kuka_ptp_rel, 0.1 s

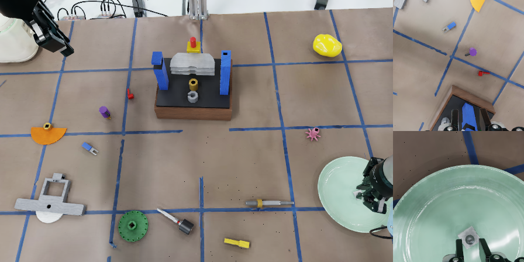R joints 60 -94 144 -141 -90 74, 346 -417 40, 0 -1 -100, -97 23 0, 22. L joints -84 -98 -80 -89 82 -110, 581 256 363, 6 -14 -99, 90 44 0, 28. Camera 177 -28 802, 42 4 -91, -1 -100 -5

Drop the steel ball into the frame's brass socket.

R: PTP_REL {A1 0.00, A2 0.19, A3 0.07, A4 -0.26, A5 0.00, A6 0.00}
R: GRIP(22.5)
L: GRIP(27.2)
